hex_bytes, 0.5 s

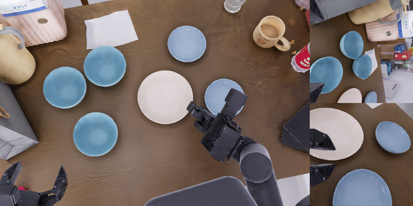R 137 1041 235, -20 81 55, 84 43 -32, 28. L -291 879 57, 9 58 81, 99 -1 -11, 108. Camera 1114, 0 97 24, 100 0 0

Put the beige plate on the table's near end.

78F7FC9D37FF7FE803BD3800800800800800800000
